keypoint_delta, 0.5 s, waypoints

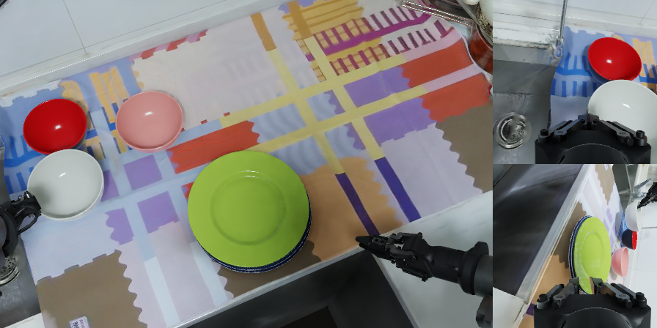R 195 896 276, -75 53 40, -47 -85 24, 19. L -379 913 364, -6 80 59, 90 -21 38, 3. Camera 1004, 0 90 43, 100 0 0

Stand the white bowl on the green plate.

R502499497503504498498497501 L503491501497501499505500503
